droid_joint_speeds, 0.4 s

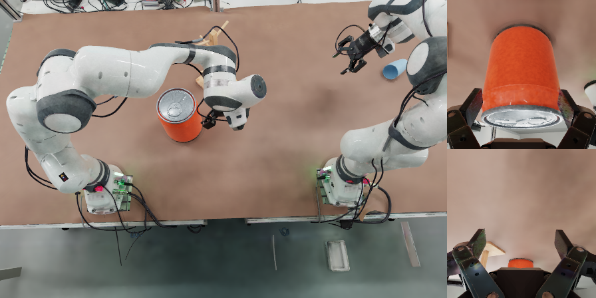R joints -11 -1 -4 -135 31 117 42, 445 -524 190, -11 51 -85, -96 -27 -3, 84. L joints -53 22 -27 -102 26 92 24, 213 55 216, 19 50 -84, -93 36 0, 83. Camera -248 -16 1137, 32 1 -95, -3 -100 -2

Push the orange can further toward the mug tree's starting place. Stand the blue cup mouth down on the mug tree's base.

[-0.10, 0.21, -0.11, 0.32, -0.15, -0.16, -0.16, 0.00, -0.09, 0.30, 0.08, 0.02, 0.15, 0.06, -0.15, 0.00]
